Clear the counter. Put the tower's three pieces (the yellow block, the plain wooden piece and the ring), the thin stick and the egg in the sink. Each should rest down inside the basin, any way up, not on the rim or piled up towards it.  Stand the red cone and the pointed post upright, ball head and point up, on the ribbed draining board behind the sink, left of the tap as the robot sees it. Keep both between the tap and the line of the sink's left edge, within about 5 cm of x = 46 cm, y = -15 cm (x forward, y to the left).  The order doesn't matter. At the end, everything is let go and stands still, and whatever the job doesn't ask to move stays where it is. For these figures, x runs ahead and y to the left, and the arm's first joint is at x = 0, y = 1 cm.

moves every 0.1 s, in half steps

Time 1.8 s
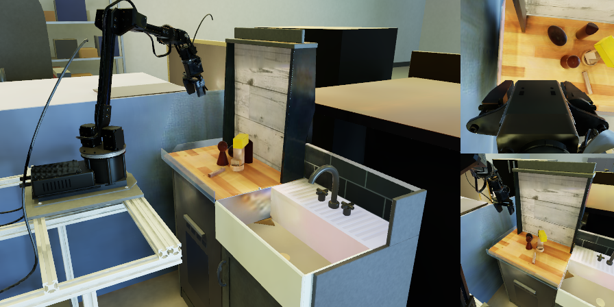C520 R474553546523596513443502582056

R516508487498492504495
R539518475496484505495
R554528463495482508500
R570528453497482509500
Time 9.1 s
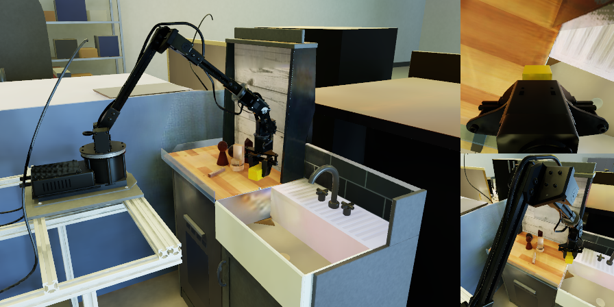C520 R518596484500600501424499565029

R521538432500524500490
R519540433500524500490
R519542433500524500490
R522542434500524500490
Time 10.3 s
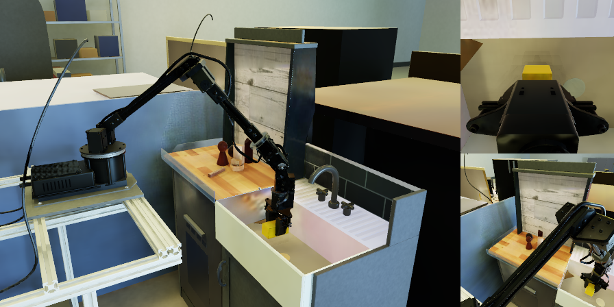C520 R525620455498600501453498588029

R510522486
R511512491
R509508492
R508510495
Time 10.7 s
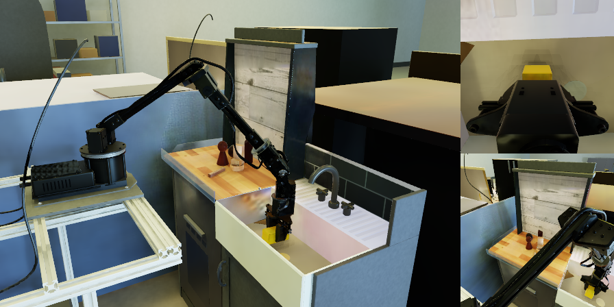C520 R525623455498600501455498589029

R510514494
R508514495
R508512495
R510506494
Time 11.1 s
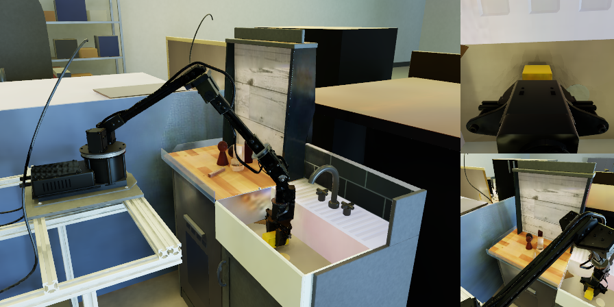C520 R525626454498600501455498589029

R508502495501502497515
R511498495500502496515
R508498495500502496512
R507498496
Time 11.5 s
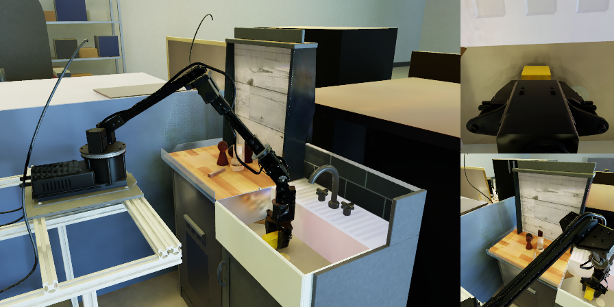C520 R526626454499600501455499589042

R508496495
R507498496
R504498500
hold
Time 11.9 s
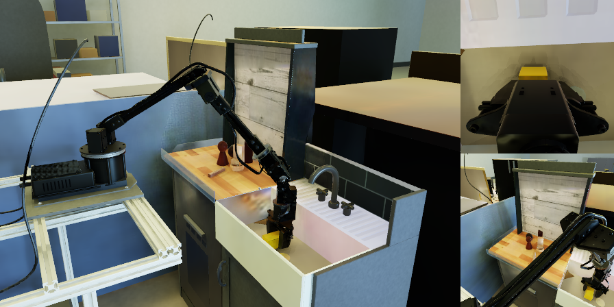C520 R527626454500600501455499589042

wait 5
R500478500
R500458504
R496436524502498499506
R495420544502498496506
R492430558503498493500
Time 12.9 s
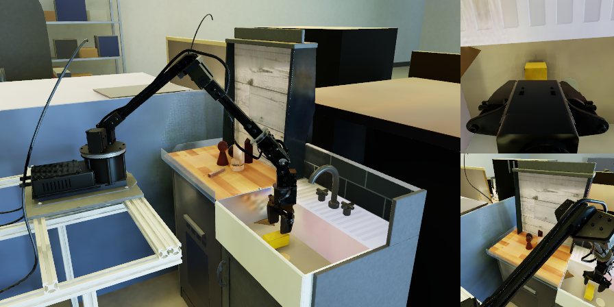C520 R527615456503600501457500590048

R492442569505496492500
R489452571504496495500
R489454569504494495500
R488456570504494495500
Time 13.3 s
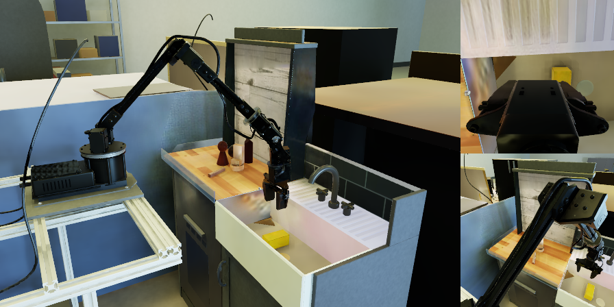C520 R526606468507600503456500590048

R486456571503496493500
R485458574505494492500
R484460575506494494500
R484462575504494495500
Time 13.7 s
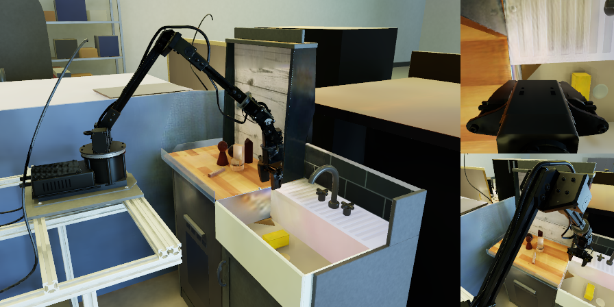C520 R524598480512599506456500590048

R484464575504494495500
R484464575504494495500
R481466574503494493500
R483464573503494493500
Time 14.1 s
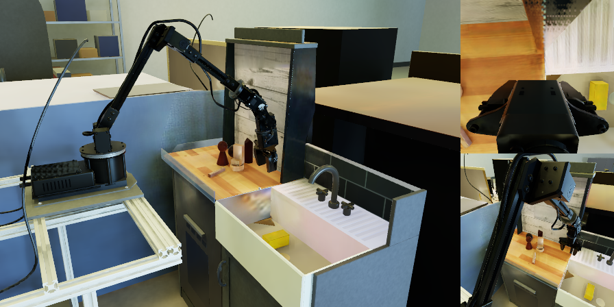C520 R523592492517598509456499590048

R481466574504492495500
R484464575503492493500
R483466573501494494500
R484464575501492494500
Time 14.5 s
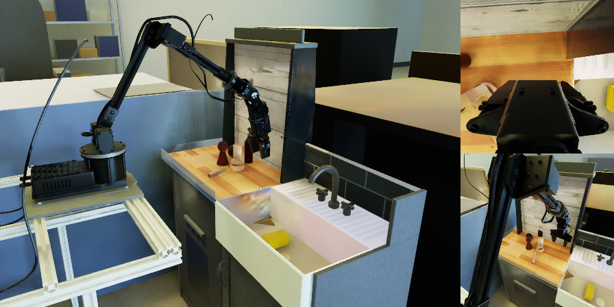C520 R520586505519597511456498590048

R484466575503492493500
R484468575502492492500
R481472574500492493500
R479476575501492494500
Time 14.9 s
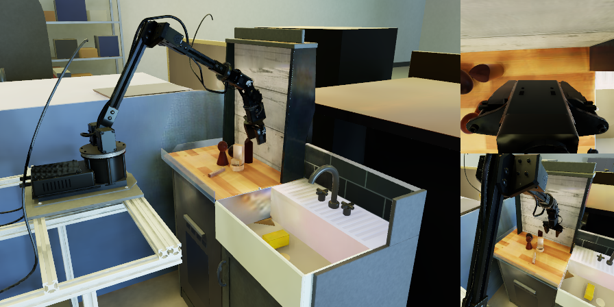C520 R518581518524596514455498589048

R476482577503494493500
R483492551500494496500
R482498545499492498500
R483504544499496498500
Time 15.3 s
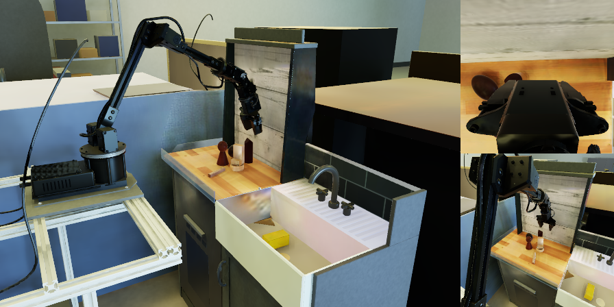C520 R516577528528594517454498589048

R483504544
R483510540499494498500
R486512530499494498500
R489516524
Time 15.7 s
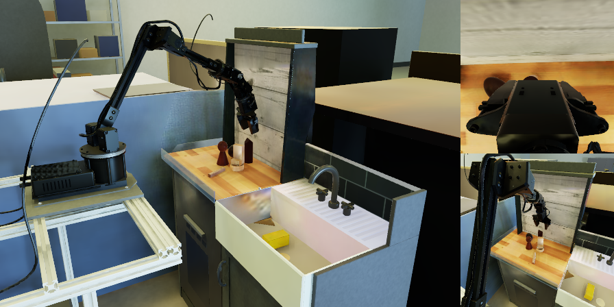C520 R515579533528594517453498588048

R492510517
R492512510499498498500
R491514508
R491518508
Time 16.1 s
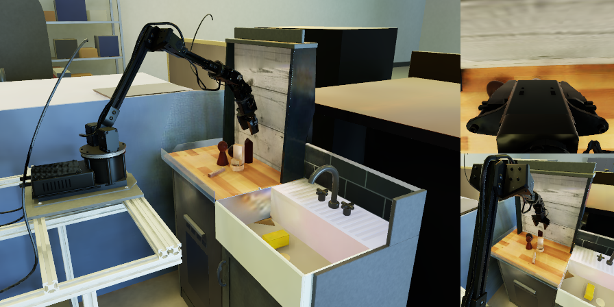C520 R515580535530594518453498588048

R492520510
R491520508
R492512505
R493506504
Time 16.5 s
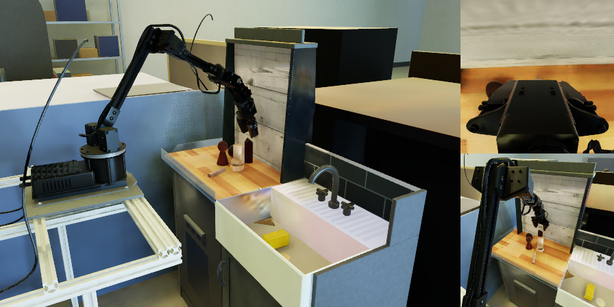C520 R515582536530594518453498588048

R495504503
R493504504
R493504504
R495504503
R493502504
R495502503
hold
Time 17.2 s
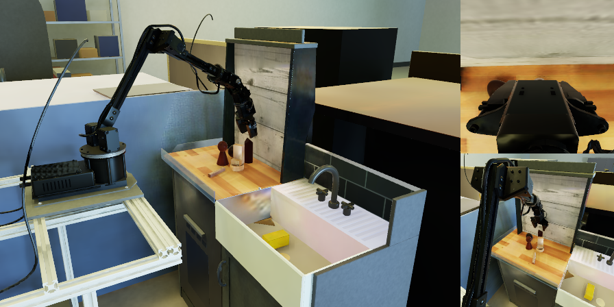C520 R514582536530594517452499588048

hold
hold
R502510499
R502520496
R500532493
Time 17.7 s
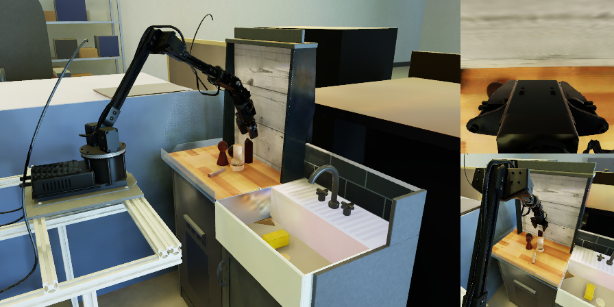C520 R514584537531593518452498588048

R499534491
R502524492
R502520492
R500520493
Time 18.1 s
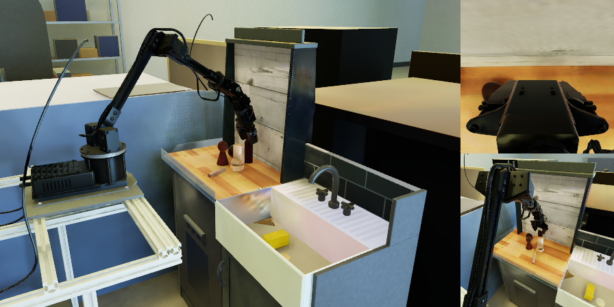C520 R514588537530593518451499587048

R501522490
R501516490
R502514492
R502516492
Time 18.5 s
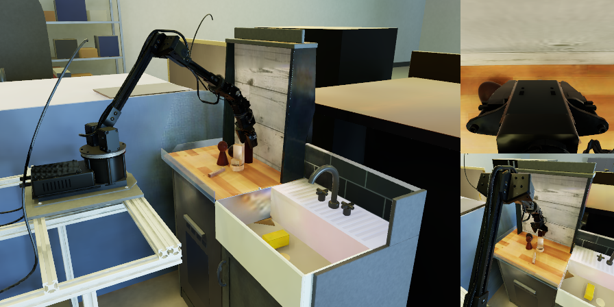C520 R514591537530593518451499587048

R502520492
R502520492
R502512492500500500460
R499508491498500501460
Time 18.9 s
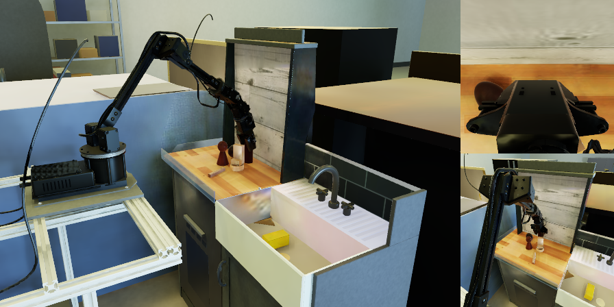C520 R514593536530593519451499587030

R500504493498500501467
R501502494498502501474
R500504493498502501474
R502504492498500501474
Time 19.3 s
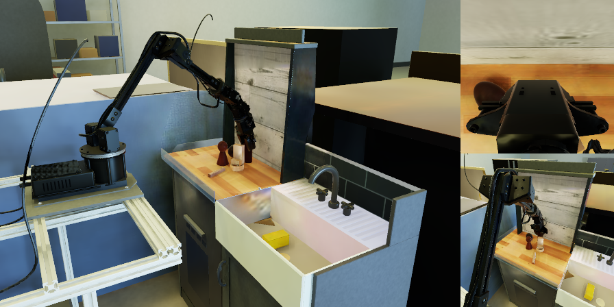C520 R514594536531593519451499587026

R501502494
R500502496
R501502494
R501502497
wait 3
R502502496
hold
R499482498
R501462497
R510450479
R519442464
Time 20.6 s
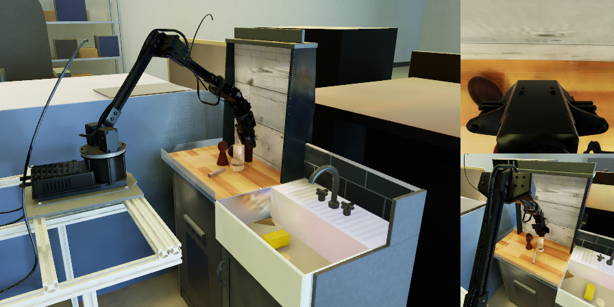C520 R515590532529594516449501586026

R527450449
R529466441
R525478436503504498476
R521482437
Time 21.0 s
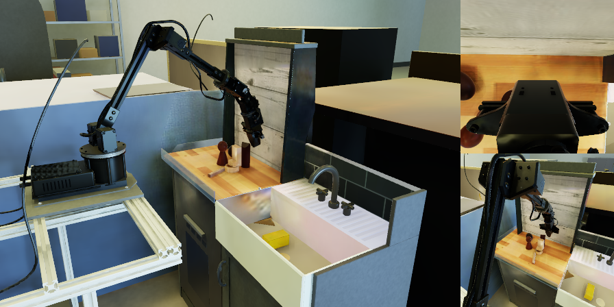C520 R519586519528595515450501586000

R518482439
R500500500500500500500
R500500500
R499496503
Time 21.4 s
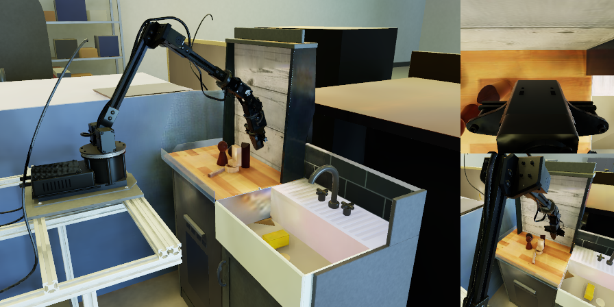C520 R520586513528595515451501587000

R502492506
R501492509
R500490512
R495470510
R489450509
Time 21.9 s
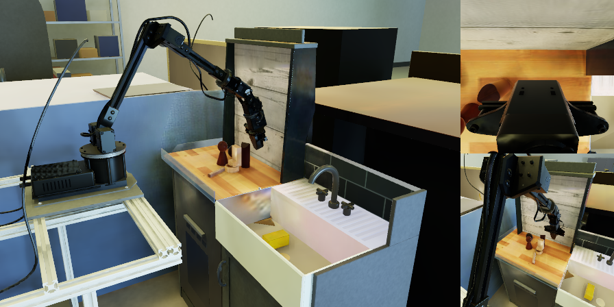C520 R519585513528595515451501587000

R480440527499498503540
R470438546498498508540
R472464561499496506537
R478480566501494502517
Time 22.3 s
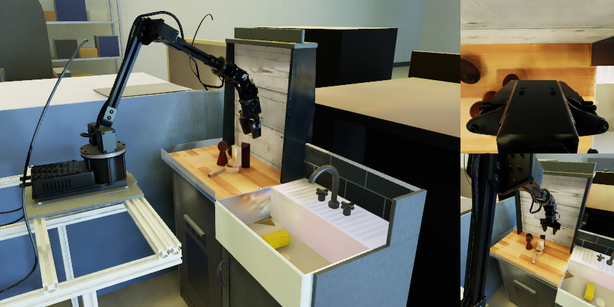C520 R515577518522597513452500588045

R480496553500496504506
R484504541
R486512533
R488514529499496503500
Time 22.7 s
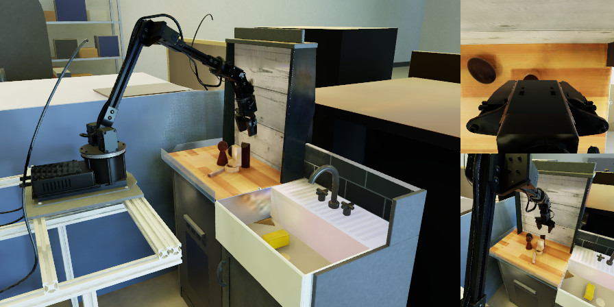C520 R512578524520597512451499587048

R494506523
R495506518
R495508515
R495510515
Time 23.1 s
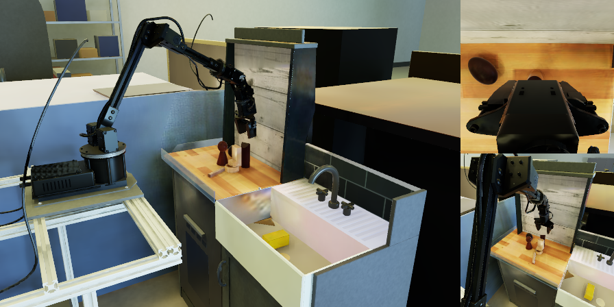C520 R512580525519598512451499587048

R494514516500498500500
R494512516
R497506514
R497500514
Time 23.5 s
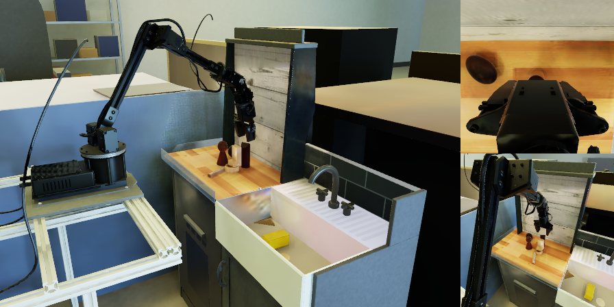C520 R511582525517598511451499587048

R499498513
R499496513
R499496513
R499496513
R499496510
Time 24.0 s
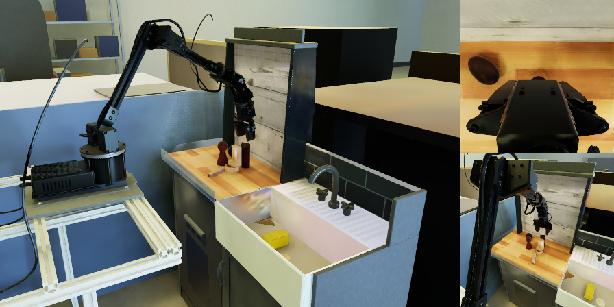C520 R511582526518598511450499587048

R500498504
hold
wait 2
R502510499
R500522500
